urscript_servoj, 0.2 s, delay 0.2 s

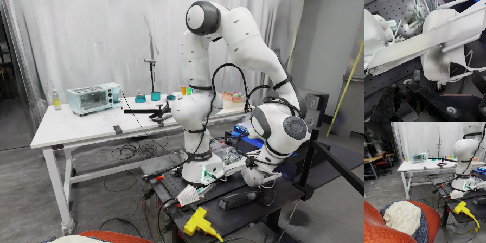R joints 101 -8 13 -161 39 122 20, -196 -198 96, 52 -33 -79, -47 -88 5, 88. Camera -695 453 592, 82 -44 -36, -48 -88 0
servoj([1.7549, -0.1332, 0.2224, -2.8120, 0.6750, 2.1375, 0.3578])
rq_move(2)

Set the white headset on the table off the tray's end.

servoj([1.8420, 0.0576, 0.2992, -2.8499, 0.8563, 2.3666, 0.2644])
rq_move(0)
